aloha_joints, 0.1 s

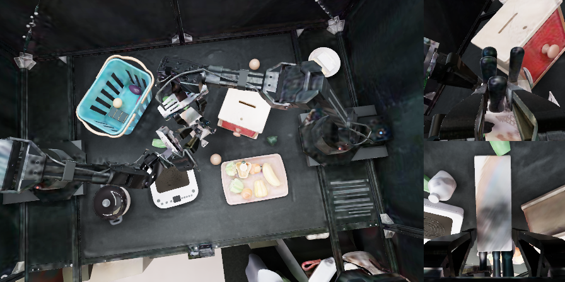R joints -19 39 -30 15 100 44, 98 -14 113, -36 -21 -91, 48 -87 1, 48. L joints -13 17 33 -67 -55 73, 49 -20 153, 60 -77 -23, -73 -41 -54, 14. Camera -117 -45 898, 17 -2 -98, -12 -99 0
[-0.225, 0.293, 0.574, -1.161, -0.968, 1.274, 0.26, -0.340, 0.682, -0.532, 0.266, 1.743, 0.770, 0.88]

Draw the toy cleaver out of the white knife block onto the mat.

[-0.260, 0.252, 0.526, -1.233, -0.960, 1.373, 0.11, -0.340, 0.682, -0.532, 0.266, 1.743, 0.770, 0.68]
